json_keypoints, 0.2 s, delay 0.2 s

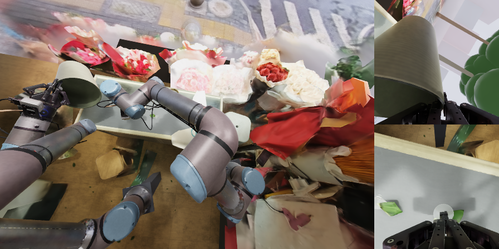R 531 257 27, 0 0 -100, 9 100 0, 1. L 621 487 297, 92 -38 2, 17 45 88, 6. Camera 205 46 773, 24 -16 -96, -22 -97 11
{"right": {"points": [530.9, 257.0, 146.7, 529.8, 246.8, 26.7, 531.6, 267.4, 26.7]}, "left": {"points": [510.1, 533.2, 293.6, 623.0, 492.9, 307.9, 618.7, 481.2, 285.2]}}

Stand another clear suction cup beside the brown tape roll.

{"right": {"points": [530.7, 256.8, 175.7, 529.6, 246.9, 55.7, 531.4, 266.8, 55.7]}, "left": {"points": [510.1, 533.2, 293.7, 622.5, 491.6, 305.3, 619.1, 482.6, 287.8]}}
